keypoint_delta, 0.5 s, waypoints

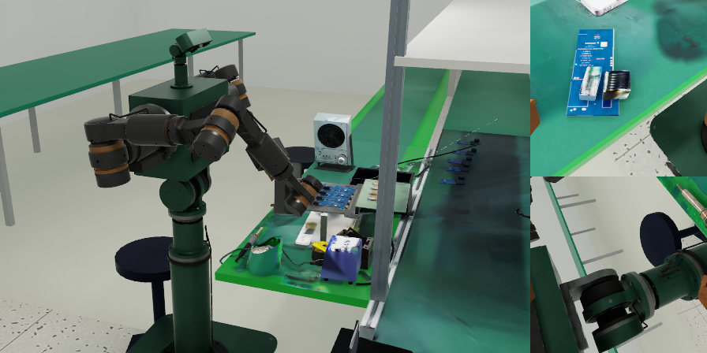R 27 649 1649, -33 41 85, -2 90 -44, 72. L 55 772 2128, 45 64 -63, -82 0 -57, 71. Camera 857, 0 34 94, 100 0 0

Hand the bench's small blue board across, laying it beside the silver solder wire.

done
